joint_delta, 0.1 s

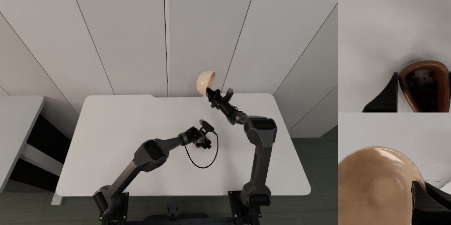R joints -4 131 -71 -35 -62 104, 560 -190 211, 87 49 4, 5 -2 -100, 5. L joints -62 146 -105 2 29 -6, 343 -157 27, 29 -33 -90, -76 -65 -1, 70. Camera -95 30 996, 55 0 -84, -2 -100 -2

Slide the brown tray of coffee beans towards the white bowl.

R500500500500500500495 L530449586521454466459
